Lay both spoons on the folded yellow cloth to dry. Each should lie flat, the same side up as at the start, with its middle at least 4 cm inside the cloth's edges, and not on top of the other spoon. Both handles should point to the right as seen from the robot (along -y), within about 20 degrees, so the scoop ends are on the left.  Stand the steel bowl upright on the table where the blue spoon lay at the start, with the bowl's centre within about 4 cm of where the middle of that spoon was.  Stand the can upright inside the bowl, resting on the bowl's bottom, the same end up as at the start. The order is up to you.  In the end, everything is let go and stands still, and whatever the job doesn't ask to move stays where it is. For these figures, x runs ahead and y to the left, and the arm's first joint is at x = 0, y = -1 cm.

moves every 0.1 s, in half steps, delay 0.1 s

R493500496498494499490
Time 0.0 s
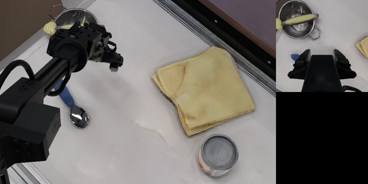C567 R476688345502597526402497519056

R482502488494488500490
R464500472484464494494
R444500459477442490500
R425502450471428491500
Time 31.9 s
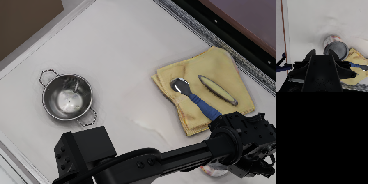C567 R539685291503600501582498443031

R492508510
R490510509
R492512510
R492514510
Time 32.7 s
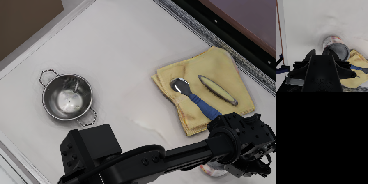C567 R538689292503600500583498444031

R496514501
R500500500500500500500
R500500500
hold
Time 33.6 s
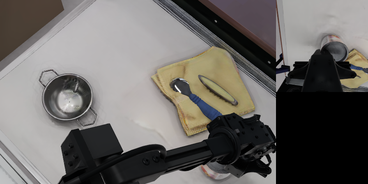C567 R539689292504600501583497444008

R493500504499500502493
R495502503501500502493
R491494506499498502493
R487488512499496504493
R473464515499492504493
R464444520499488502493
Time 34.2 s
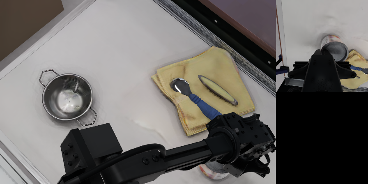C567 R537689292502600500583498444008

R432442539500478500493
R407450554500466500493
R383470566500458500493
R374486570499456498493
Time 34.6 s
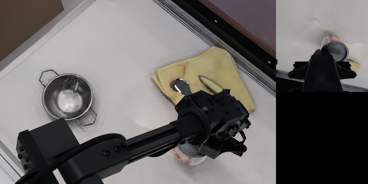C567 R524680299500600500590500456008

R367492570500454500493
R368492572502454499493
R367494568502454499493
R365496569500454500493
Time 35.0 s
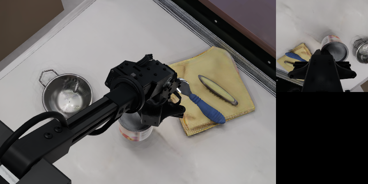C567 R500680312500600499599500484008

R369494568502454499493
R372494565502454499493
R399494549500466500493
R426498534500474500493
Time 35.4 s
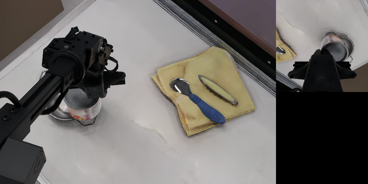C567 R477679324500600500599500511008

R461504517500486500493
R480512503498494501493
R492512500
R496512499
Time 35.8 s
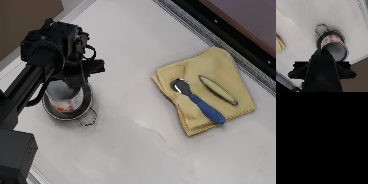C567 R470680328500600501598500519008

R498504501
R502500501500502500493
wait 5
R496510499
R496522499498498501493
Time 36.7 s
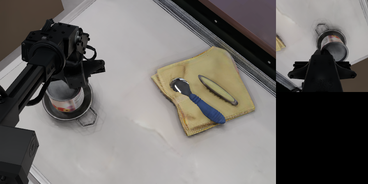C567 R470681328500600501598500519008

R498532499
R498534499
R500526500
R501518502502500499493
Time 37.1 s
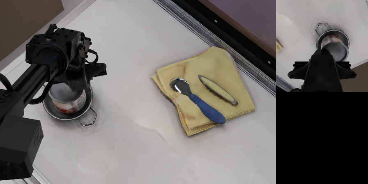C567 R471686329500600501598499518008

R501508502
hold
hold
hold
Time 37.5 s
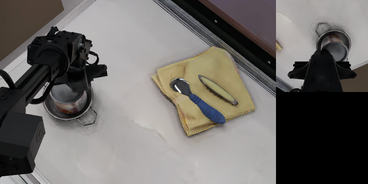C567 R471687329501600503598499518008

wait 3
R499500498500500500540
R499500498498500501540
R497494503498498501539
R495486505498498501519
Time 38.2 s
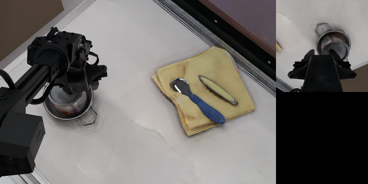C567 R471687329501600502598499518043

R492462533498498501506
R491440560
R494436570
R495446561
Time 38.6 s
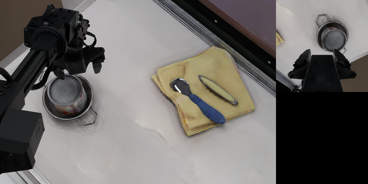C567 R470679336500600500598500519055

R498472538
R498494515
R498506501
R498506501
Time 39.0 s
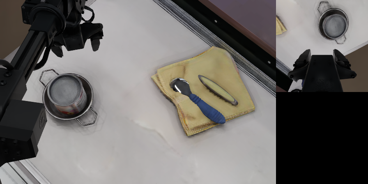C567 R469675342499600501598501519055

R502502501502500499500
R508498500
R504496501
R505494503
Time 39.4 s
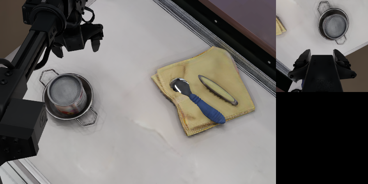C567 R469675342499600501598501519055

R502496501
R502496501
R502496501
R503494503
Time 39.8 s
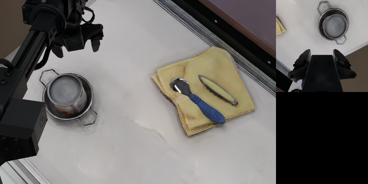C567 R469675342499600501598501519055

R503496503
R502494501
R502494501
R501496504
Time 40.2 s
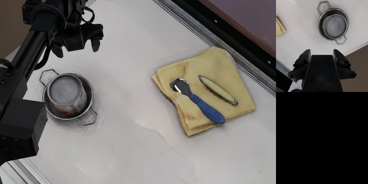C567 R469675342499600501598501519055

R503496503
R502496501
R502496501
R502496501
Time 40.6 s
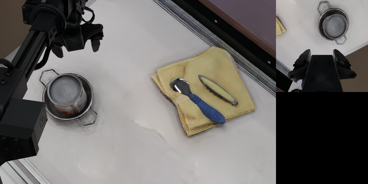C567 R469675342499600501598501519055

R502496501
R502496501
R502494501
R502496501
R502494501
R502494501
R502496501
R502496501
R503496503
R503496503
R503494503
R502494501
R502496501
R502496501
R502496501
R503494503
R503496503
R502496501
R501496502
R502494501
R503494503
done
